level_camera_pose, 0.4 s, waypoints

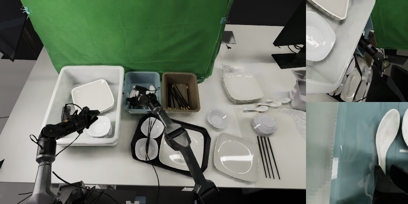R -100 1008 651, -47 79 39, 88 48 9, 23. L -245 759 420, 52 51 68, 37 -86 36, 29. Camera 1039, 2 84 55, 100 -3 0
R475752413453579539588548509023 L439690355552551568537414536029

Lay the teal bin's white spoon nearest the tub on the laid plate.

R473755413453580538588547509024 L439690355552551568537414536030
